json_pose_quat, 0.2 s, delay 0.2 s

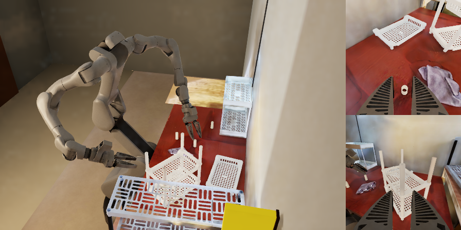R 273 -387 249, 80 45 -39, 49 -87 1, 50. L 482 138 88, 47 -44 -76, -69 -73 -1, 47. Camera 886 -1467 1398, -28 78 -56, 94 34 0
{"right": {"position": [0.273, -0.387, 0.249], "rotation": [0.136, -0.808, -0.211, -0.533], "gripper": 0.050}, "left": {"position": [0.482, 0.138, 0.088], "rotation": [0.126, 0.871, -0.348, 0.322], "gripper": 0.047}}

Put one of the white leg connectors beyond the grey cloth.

{"right": {"position": [0.272, -0.386, 0.249], "rotation": [0.138, -0.808, -0.211, -0.533]}, "left": {"position": [0.471, 0.145, 0.064], "rotation": [0.132, 0.867, -0.363, 0.315]}}
